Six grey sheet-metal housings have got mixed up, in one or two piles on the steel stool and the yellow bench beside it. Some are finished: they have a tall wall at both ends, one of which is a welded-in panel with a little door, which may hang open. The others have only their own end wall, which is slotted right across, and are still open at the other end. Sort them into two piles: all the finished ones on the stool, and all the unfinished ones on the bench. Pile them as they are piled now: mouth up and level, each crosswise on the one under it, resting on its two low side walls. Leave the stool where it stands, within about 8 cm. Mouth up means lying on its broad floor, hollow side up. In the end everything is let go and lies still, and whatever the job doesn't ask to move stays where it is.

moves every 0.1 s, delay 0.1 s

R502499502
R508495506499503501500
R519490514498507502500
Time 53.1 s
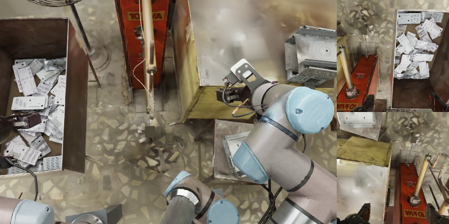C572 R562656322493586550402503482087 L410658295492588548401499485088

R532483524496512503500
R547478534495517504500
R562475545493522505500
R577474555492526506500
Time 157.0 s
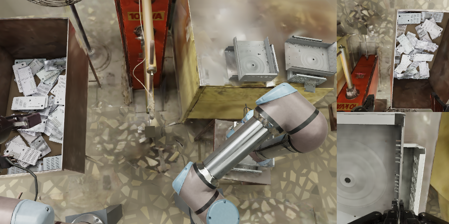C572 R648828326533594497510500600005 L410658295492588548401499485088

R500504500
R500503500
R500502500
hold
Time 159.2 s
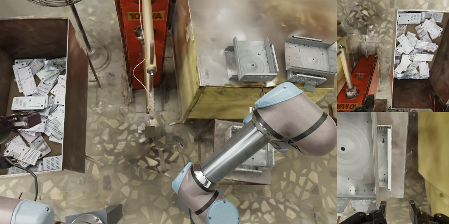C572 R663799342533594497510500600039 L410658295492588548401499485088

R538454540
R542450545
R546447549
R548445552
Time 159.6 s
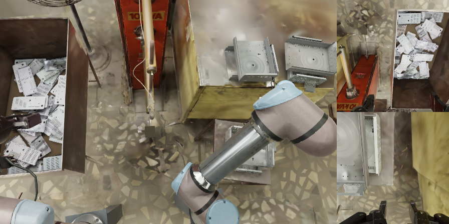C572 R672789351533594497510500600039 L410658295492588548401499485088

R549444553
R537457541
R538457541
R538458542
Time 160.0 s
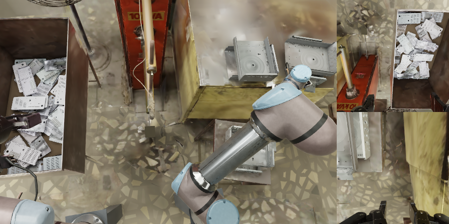C572 R683777363533594497510500600039 L410658295492588548401499485088

R542456546
R546452550
R548451552
R537462540
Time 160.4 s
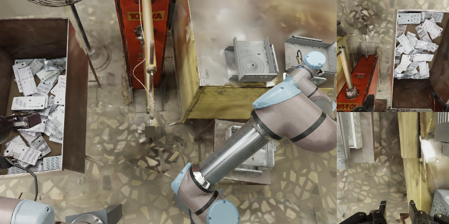C572 R693766374533594497510500600039 L410658295492588548401499485088

R525474527
R514485515
R506493507
R503497504
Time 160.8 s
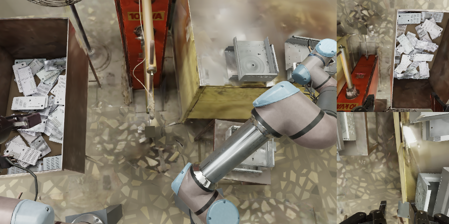C572 R699760381533594497510500600039 L410658295492588548401499485088

R501499502
hold
hold
hold
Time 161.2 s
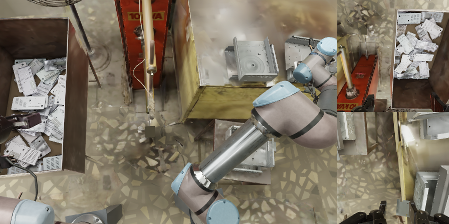C572 R700759381533594497510500600039 L410658295492588548401499485088

R501501501
R507500507
R515498516
R524496526500501501500
R532495534
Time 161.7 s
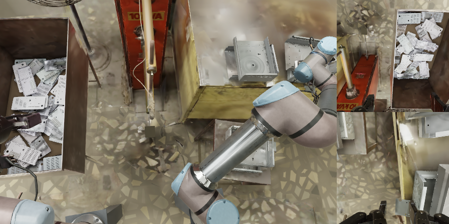C572 R703759385533595497510500599039 L410658295492588548401499485088

R537494539500501503500
R538493541500501503500
R537493540500500503500
R534493536500500503500
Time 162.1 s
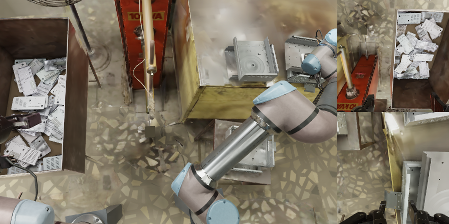C572 R710758393531595496511500599039 L410658295492588548401499485088

R530494531501500503500
R524495525501501503500
R519496519
R513497513
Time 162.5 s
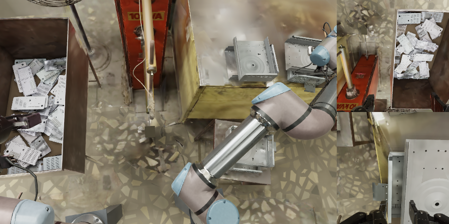C572 R717756401528596497511500599039 L410658295492588548401499485088

R508498507
R505499503
R503500501
R502500500
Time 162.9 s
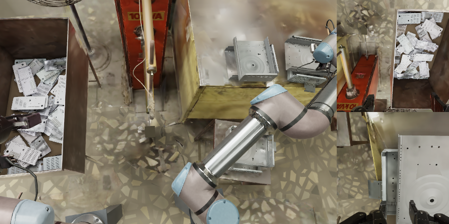C572 R719756403528596497511500599039 L410658295492588548401499485088

hold
hold
hold
hold
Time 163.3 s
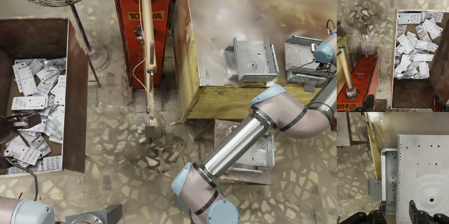C572 R719756403528596497512500599039 L410658295492588548401499485088

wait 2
R498506501
R497511502
R496515503
R495515503
R495516503
R496516502
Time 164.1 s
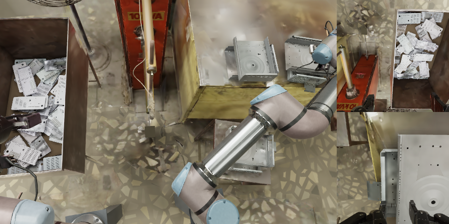C572 R719759403528596497512500599039 L410658295492588548401499485088

R498515502
R498515501
R499514501
R499513501
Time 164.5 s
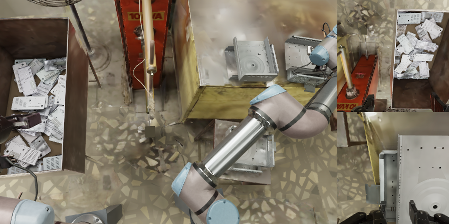C572 R718762403528596497512500599039 L410658295492588548401499485088

R499512501
R499510501
R499509501
R498509501
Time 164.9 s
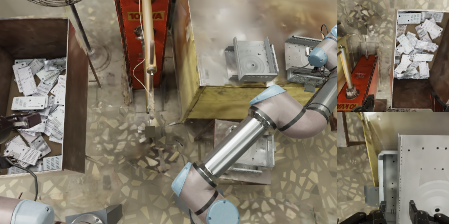C572 R718765403528596497512500599039 L410658295492588548401499485088

R498508501
R498507501
R499507501
R499506501
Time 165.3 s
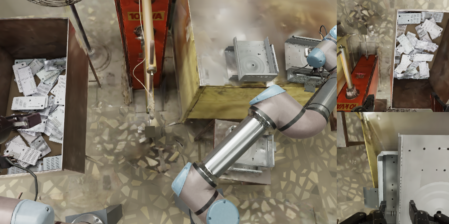C572 R718767403528596497512500599039 L410658295492588548401499485088

R499506501
R499505501
R499505501
R499505501
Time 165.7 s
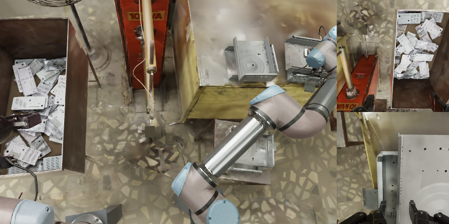C572 R718768403528596497512500599039 L410658295492588548401499485088

R499505501
R499505501
R499505501
R499505501
